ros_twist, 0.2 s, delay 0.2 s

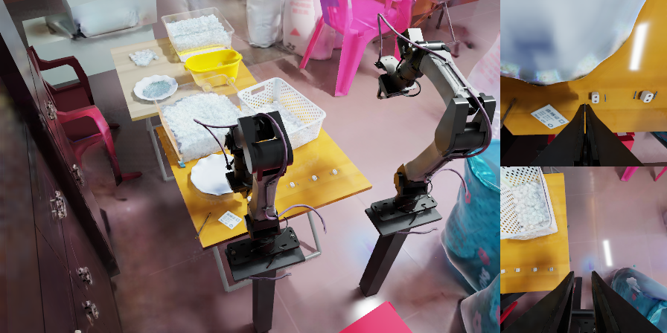R 274 -268 259, 48 2 -87, 3 -100 -1, 23. L 199 222 36, -1 0 -100, 5 -100 0, 1. Camera -559 448 991, 66 -21 -72, -31 -95 -1

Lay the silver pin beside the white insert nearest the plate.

right_twist: {linear: {x: 0.000, y: 0.000, z: 0.000}, angular: {x: 0.00, y: 0.00, z: 0.00}}
right_gripper: {position: 0.023}
left_twist: {linear: {x: -0.001, y: 0.001, z: -0.023}, angular: {x: 0.00, y: 0.00, z: 0.00}}
left_gripper: {position: 0.000}
